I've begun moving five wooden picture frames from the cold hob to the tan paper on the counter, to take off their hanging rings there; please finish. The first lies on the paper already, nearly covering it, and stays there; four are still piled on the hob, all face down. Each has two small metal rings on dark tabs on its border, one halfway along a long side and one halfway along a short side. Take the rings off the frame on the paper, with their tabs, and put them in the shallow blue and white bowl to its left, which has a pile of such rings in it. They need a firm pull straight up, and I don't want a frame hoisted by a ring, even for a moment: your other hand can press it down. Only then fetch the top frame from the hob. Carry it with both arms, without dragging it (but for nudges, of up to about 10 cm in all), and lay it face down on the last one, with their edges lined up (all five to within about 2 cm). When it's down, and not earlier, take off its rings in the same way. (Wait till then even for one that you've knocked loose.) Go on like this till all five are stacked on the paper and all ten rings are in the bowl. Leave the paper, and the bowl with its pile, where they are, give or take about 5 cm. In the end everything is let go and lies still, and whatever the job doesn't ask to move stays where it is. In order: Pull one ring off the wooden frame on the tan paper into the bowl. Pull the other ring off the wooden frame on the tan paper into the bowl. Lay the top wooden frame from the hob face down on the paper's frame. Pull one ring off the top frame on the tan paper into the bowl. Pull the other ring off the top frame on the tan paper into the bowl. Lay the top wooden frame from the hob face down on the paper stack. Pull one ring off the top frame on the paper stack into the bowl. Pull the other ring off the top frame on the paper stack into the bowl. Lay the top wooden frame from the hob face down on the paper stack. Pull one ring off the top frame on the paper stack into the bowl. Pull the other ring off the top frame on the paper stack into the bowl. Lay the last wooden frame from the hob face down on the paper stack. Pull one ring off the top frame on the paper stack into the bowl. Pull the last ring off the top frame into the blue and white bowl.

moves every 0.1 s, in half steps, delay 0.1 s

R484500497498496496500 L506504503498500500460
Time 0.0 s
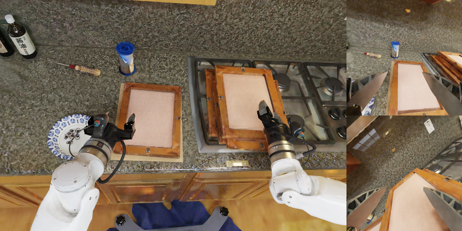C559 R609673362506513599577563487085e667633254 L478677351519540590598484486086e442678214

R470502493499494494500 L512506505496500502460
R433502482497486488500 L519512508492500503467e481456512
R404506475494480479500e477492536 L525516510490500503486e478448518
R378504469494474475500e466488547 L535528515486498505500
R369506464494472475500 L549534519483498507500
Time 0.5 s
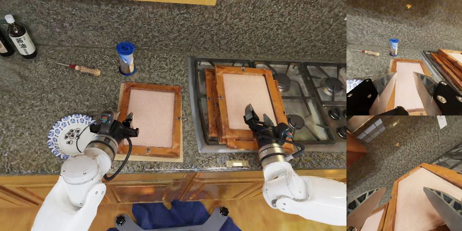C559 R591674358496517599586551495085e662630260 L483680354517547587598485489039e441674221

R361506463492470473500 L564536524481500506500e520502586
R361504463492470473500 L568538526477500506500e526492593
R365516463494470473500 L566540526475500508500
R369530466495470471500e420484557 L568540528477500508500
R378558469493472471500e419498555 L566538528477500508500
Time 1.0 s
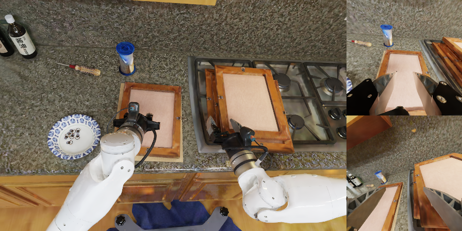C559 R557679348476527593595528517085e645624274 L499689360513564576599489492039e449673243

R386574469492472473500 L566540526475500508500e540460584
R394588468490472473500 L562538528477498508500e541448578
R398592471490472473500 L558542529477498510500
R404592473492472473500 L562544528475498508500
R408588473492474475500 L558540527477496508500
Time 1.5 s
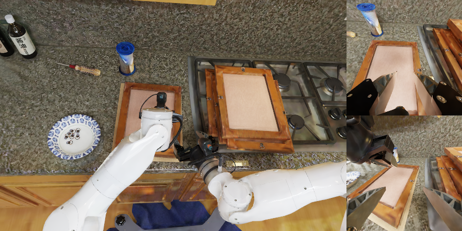C559 R530700341462541583592507539085e626626285 L517699366509579560600494494039e463666264

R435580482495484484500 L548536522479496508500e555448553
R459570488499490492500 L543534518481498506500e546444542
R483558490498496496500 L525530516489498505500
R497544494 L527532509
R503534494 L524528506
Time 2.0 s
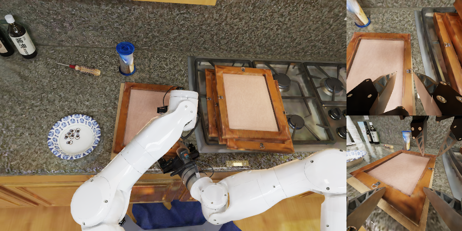C559 R521716338458547578588501547085e614632289 L528707371504586550600497496039e475658274

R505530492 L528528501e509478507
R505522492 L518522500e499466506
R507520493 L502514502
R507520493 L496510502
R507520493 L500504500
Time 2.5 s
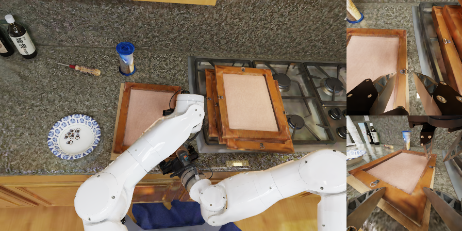C559 R520716338458545579588501547085e613634290 L533711371505587550600497496039e477656275

R507520493
R507520493
R507520493
R507520493
R507520493
R507520493
R507520493
R507520493
R507520493
R507520493
R507520493
R507524489 L498510502
R507528487 L494522501
R507526487496500496500 L494528499
R507526487494500495500 L494524499e492488497
R507526487494500495500 L496520500e494482499
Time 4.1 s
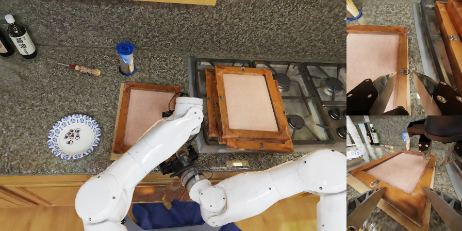C559 R520716338458544580589501546085e612635290 L533716371505587550600496496039e477657275

R507526487494500495500 L492516501
R507526487494500495500 L494510499500500502462
R507526487494500495500 L496510498498500502462
R507526487494500495500 L498510496498500500477
R507526487494498495500 L496510498498500500478
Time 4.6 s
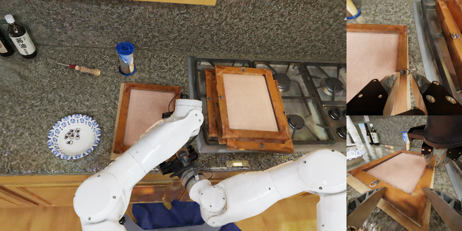C559 R520716338458544580589501546085e612635290 L533717372505586551600497496023e476656275

R507526487494498495500 L496510498498500500478
R507526489494500495500 L496510496498500500478
R507526487494500495500 L496508496
R507526487494500495500 L496508498
R507526487494500495500 L496510498
R507526487494500495500 L496510496
R507526487494500495500 L496508496
R507526487494500495500 L496508498
R507526487494500495500 L496510498
R507526487494500495500 L496510496
R507526487494500495500 L496510496
R507526487494500495500 L496500500
R507528487494500495500 L498492504
R507528487494500495500 L497482508
R507528487494500495500 L497470510
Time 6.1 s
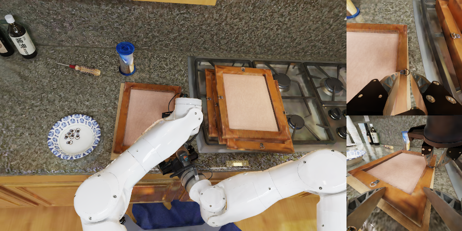C559 R520716338458544580589500546085e612635290 L533716372505587549600497495023e474653274

R507528487494500495500 L481444506504498502490
R507528487494498495500 L466422501508496501490e471452489
R507528487494498495500 L419450485508496501490e429468463
R507528487494500495500 L376482473508496503490
R507518491494500495500 L361502465506496503490
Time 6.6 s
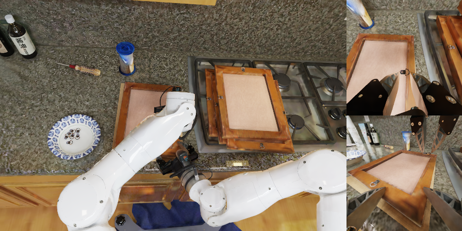C559 R520716338458544580589500546085e612634290 L515706370502585553600498499023e465649268

R505510494494500495500 L375500464508498501490
R504504496494500495500 L375496464508498501490
R502496500 L371498464506498501490
R502496500 L369496466508498501490
R500496502 L369498466508496501490
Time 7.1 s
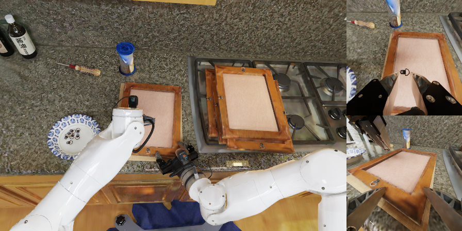C559 R520716338459547578589500547085e613633289 L477706360499580560600500502023e444650244

R500496502 L369498464506496501490
L369498466506496501490
R502500500 L367504466508494499490
R502502500 L367512466506494499490
L384542471506494501490
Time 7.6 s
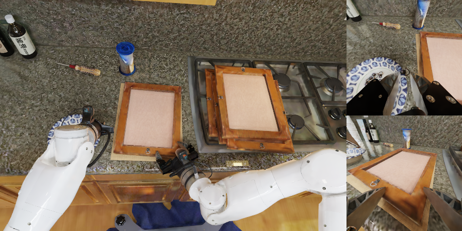C559 R520716338459547578588500547085e613633289 L446707353497576564600500504023e436650227

L406568477506494501490
L442566479
L461544486
L484516497
L490508495
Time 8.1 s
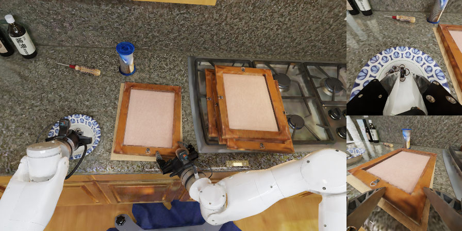C559 R521716338459547578589500547085e613633289 L433719350495575566600500507023e435651220

L496498498
L496498498
L496498500
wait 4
R498486502 L498500500502500500514
R497470506 L498500500502500500511
R483468551492490495500 L509488495498500500508
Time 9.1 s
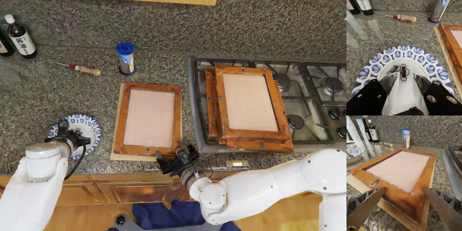C559 R521714338459548578589500546085e613632289 L432718350495574567600500507032e435650219

R473478592483484488500 L519474494
R476478632479486486500 L547440492500504500500
R467482640475482486500 L572422486498506500500
R470488628481486488500 L608442482496508500500
R472494610487490491500 L631472476496508502500
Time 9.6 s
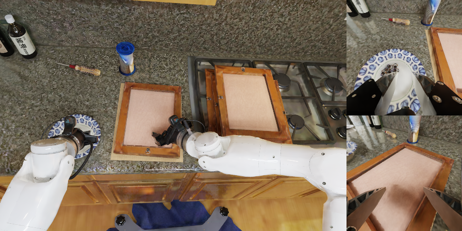C559 R513712366455568558579500561085e612630289 L445707346497577564600500506032e435649219

R481518556492494495500 L647496471494510501500
R494526524 L647500471496510502500
R498524498 L643502469496510502500
R496508496 L644506467494510499500
R496500498 L633514470494508499500
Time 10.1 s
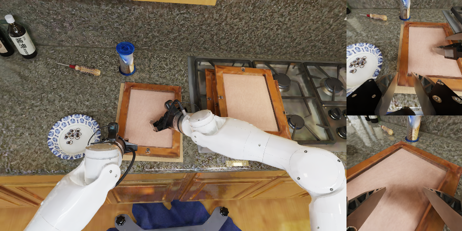C559 R511716373455570555577500563085e604633290 L482708338501581559600500499032e437650227

R496500498 L619520473496506502500
R496500498 L582518479498506500500
L551514487
L519508494e507512515
L511504495
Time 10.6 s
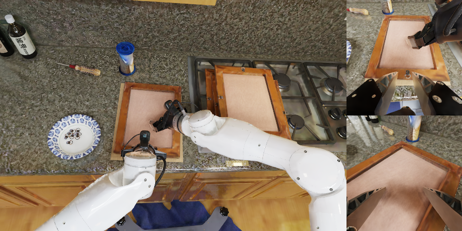C559 R511716373455570555577500564085e604633290 L500712334503582558600500496032e439652236

hold
hold
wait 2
R502508498 L504512498498502502500
R502516496 L506522499
R505524494 L502526498
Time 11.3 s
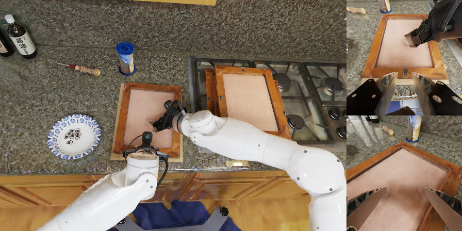C559 R510716373454570555577500564085e604633290 L501713334502582557600501495032e440653237

R509530491 L500526498
R511530489 L500524498
R513528489 L500522498
R513528489494500495500 L500514500500500498468
R511528489494500495500 L498508500500500498468
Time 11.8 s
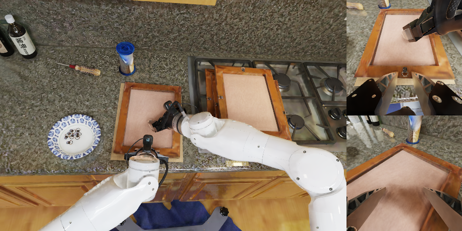C559 R510717374453568556577500564085e604634290 L502717334503581558600500495018e440655237

R513528489496500496500 L494506497498500500482
R513528489496500496500 L498506496498500500491
R511528489494500495500 L498506496498500500491
R511528489494500495500 L498506496498500500491
R513528489494500495500 L498506496
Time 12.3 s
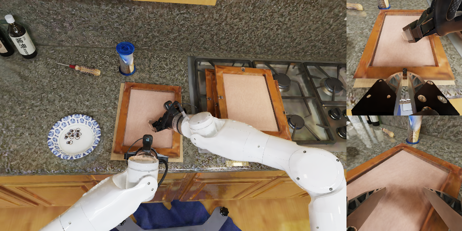C559 R510717374453568556577500563085e604634290 L501717334503581558600500495010e440655237

R513528489496500496500 L498506496
R511528489496500496500 L498506496
R511528489494500495500 L498506496
R513528489494500495500 L498506496
R513528489496500496500 L498506496
R511528489496500496500 L498506496
R511528489494498495500 L498506496
R513528489494498495500 L498506496
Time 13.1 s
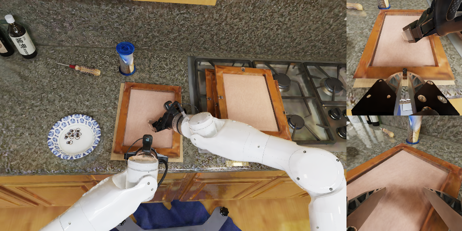C559 R510716374453568556577500564085e604634290 L501717334503581558600500495010e440655237

R513528489496500496500 L498506496
R511528489496500496500 L498506496
R511528489494500495500 L498506496
R513528489494500495500 L498506496
R513528489494500495500 L498506496
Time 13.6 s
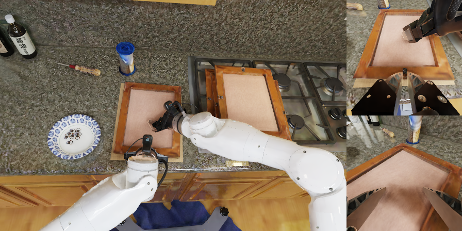C559 R510716374453568556577500564085e604634290 L501717334503581558600500495010e440655237

R513528489494500495500 L498506496
R513528489494500495500 L498498500
R513528489496500496500 L500490504
R513528489496500496500 L499480506
R513526489494500495500 L499468510
R513526491494500495500 L487444513504498500491
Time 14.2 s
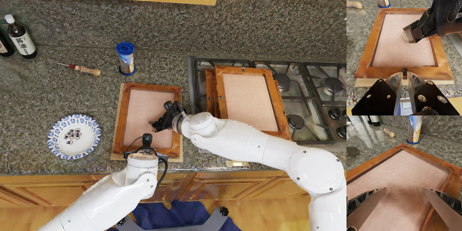C559 R510717373453568556577501564085e604634290 L501714334503583556600500494010e439653235

R513528491494500495500 L473426514506496501491
R513526491496500496500 L420446519510494501491
R513526491496500496500 L379474523510492501491
R511518493496500496500 L356494519506490501491
R511510495496500496500 L362492519508492501491
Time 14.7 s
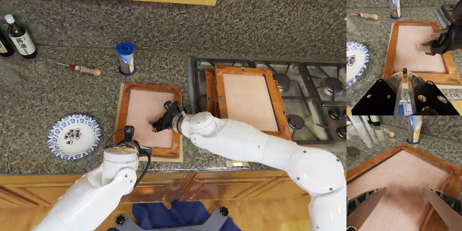C559 R510717373453568556577501564085e604634290 L480706337501580560600500498010e436650226

R508504497496500496500 L358494519506492501491
R504496500 L360496519506492499491
R502496500 L356502519508490499491
R500494502 L358510517506492501491
R500496502 L384540513504492500491
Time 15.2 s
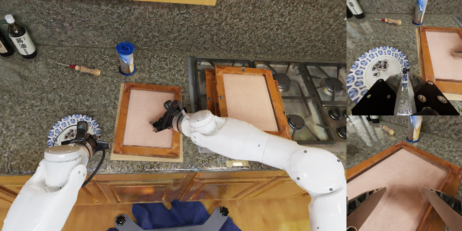C559 R511716373455571555577500564085e604633290 L445707342498576565600500503010e435649214

R500496502 L403564511504492500491
R500498500 L439560506502496500491
R500500500 L461538504
L487512507
L496502504
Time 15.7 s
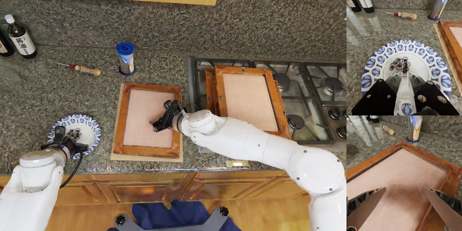C559 R511716373455570555577500564085e604633290 L431719343496575566600500507010e434649214

L499496506
L500496504
L500494504
L500494504
L499494506
L499494506
L500494504
L502494504
L502494504
L499494506
L499494506
L500494504
L500494504
L500494504
R500488500 L501494506504500500519
R500476500 L501494506504500500519
R508446501 L508484505502500500514
R514422501500502500500 L514470505500502500500
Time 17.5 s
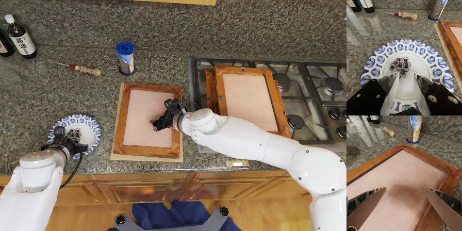C559 R512710373455571554577500564085e608629288 L432718343496575566600499507027e435649214

R541408508500508504500 L539434516502506496500
R568406508497514510500 L560410524505508494500
R587410512497516510500 L593412535505510492540
R587410510497516510500 L615426537505512492540
R592418508497516510500 L629438538505514492540
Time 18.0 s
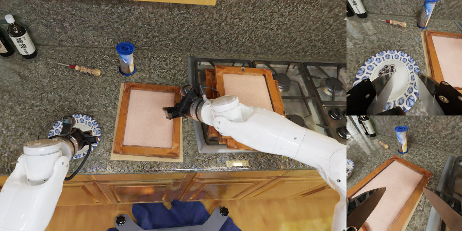C559 R528690374456570557583507555085e621620284 L450703348505575566600493500061e435649219

R598424509499516510500 L627446538505512492524
R608440510497516510500 L629450538505510492512
R614452510497516510500 L627450536503510492500
R619472511497516510500 L627448536503512492500
R622488509497516510500 L625448538505512490500
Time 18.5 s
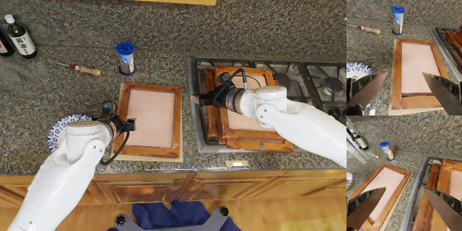C559 R555676377458567561589517543085e640617274 L484693356518574564598485490085e439650235

R623502511497516510500 L623450537505510490500
R623506511495516510500 L623450537503510492500
R624508509495518510500 L623450537503510492500
R623504511497518510500 L621454537503508490500
R624506509497516510500 L623460537503508490500
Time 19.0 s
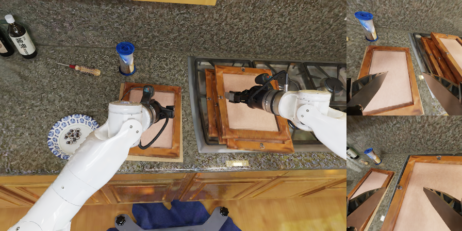C559 R586677379461566565592526529085e656622264 L517682364531571563595476480085e450648254

R625506512497516510500 L625464538503508490500
R625506512497516510500 L625474536503508490500
R626504510497518510500 L625482536503510490500
R612504510497516508500 L627492536501510492500
R596504509497512508500 L627498540501508490500e582490552
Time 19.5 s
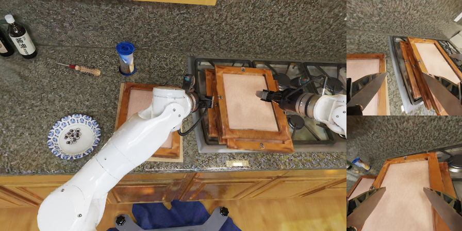C559 R618679381464564568592536515085e665628255 L555678373544567559590467470085e468647270

R566502506497508506500 L615502537501508490500
R544504504498508502500 L599510533501506494500
R518504502 L568506526502502496500
R508504499 L543502516502502496500
R504502498 L515498511
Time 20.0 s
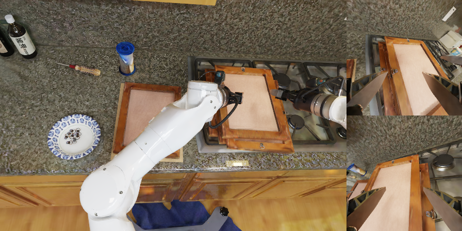C559 R625679382466564569592538510085e667629253 L575679378551564557586463465085e482647278

L504498504
L500496504
L500496504
L500494504
L500496504
L500496502
L500496502
L502494502
L500494502
L500494504
L500494504
L500494502
L502494502
L502494502
R498510500 L499506506497498492500
R496522500 L499518510495498486500
R496538498 L493534511497498490500
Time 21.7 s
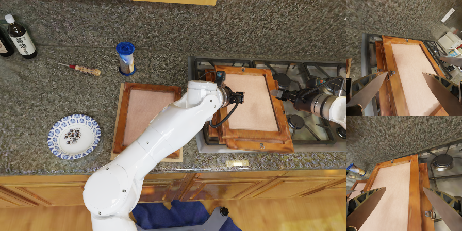C559 R626681382466564569592537510085e667630253 L576682379554563556584458466085e483649278

R496548498 L495538510
R492542497 L508528505
R488534497 L514516503
R482518498 L524504498
R476508498 L524500496
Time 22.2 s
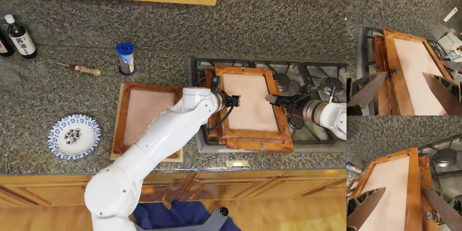C559 R624689382467564569592537510085e667632254 L577689380554562556584456467085e483652278

R474500498 L525498492
R470498495 L531498487
R470496495 L529498487
R472496495500494504500 L527496486
R472488499500494504500 L527486488
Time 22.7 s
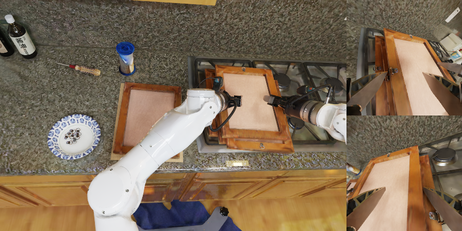C559 R624689382469565570593536508086e667631254 L578689381552563558585458469086e484652279

R472478501500494504500 L527478488
R472468501500494504500 L525468488500506498500
R474460502502494504500 L527458490500506496500
R474456504504496504500 L527454492503504494500
R474460502504496504500 L527458492503504494500
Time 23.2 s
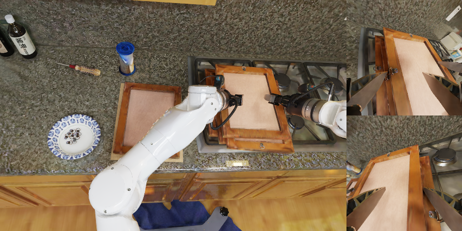C559 R623686382469566568593536508086e666630255 L578686380552564556585458469086e485650279

R472472501504496504500 L527468490502504496500e502480502
R472480501504496504500 L527472492502504496500e502484500
R472482499502494504500 L525478492502504496500
R472482499502494504500 L527480490503504494500
R474482502504496504500 L527480490503506494500
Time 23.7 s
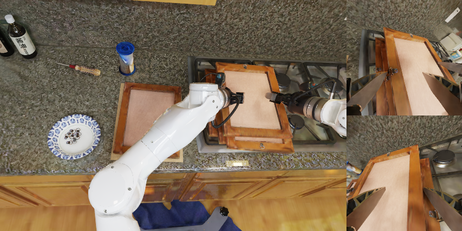C559 R624685382469566568593536508086e666630255 L578684380551564557586458470086e485648279

R472482501504496504500 L527480488503506494500
R472482499502494504500 L525480490503504494500
R472482499502494504500 L527480490503504494500
R472482501504496504500 L527480490502506496500
R472482501504496504500 L525480490502506496500
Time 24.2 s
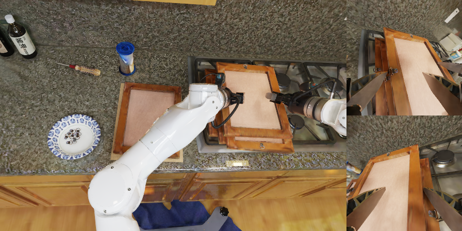C559 R624684382469566568593535508086e666630255 L578685380552564557585458469086e485649279

R472482499504494504500 L525478490502504496500
R474482500502494504500 L527478490503504494500
R474482500501496506500 L527478490503504494500
R474482502503496506500 L527478490503506494500
R472482501504496504500 L527480490502506496500
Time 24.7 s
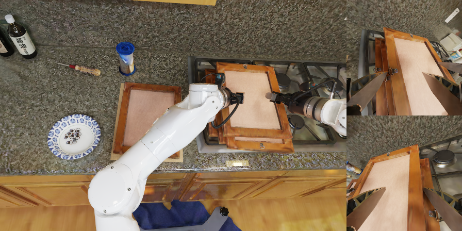C559 R624684382469566568593536508086e666630255 L578685380552564557585458469086e485649279

R472484499504494504500 L525480490502504496500
R472484499502494504500 L527480490503504494500
R474484500502496504500 L529478489503506494500
R474484502502496504500 L527480488503506494500
R472482501504494504500 L525480490502504496500
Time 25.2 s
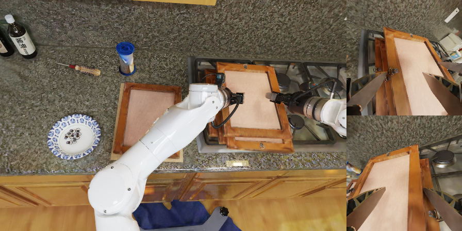C559 R624685382469566568593535508086e666630255 L578685380552564557585458469086e485649279

R472482501504494504500 L525480490502504496500
R474484500503496506500 L527478490502504496500
R474484500502496504500 L527478490503506494500
R474484500502496504500 L529478491503506494500
R474484502502496504500 L527480490503504494500
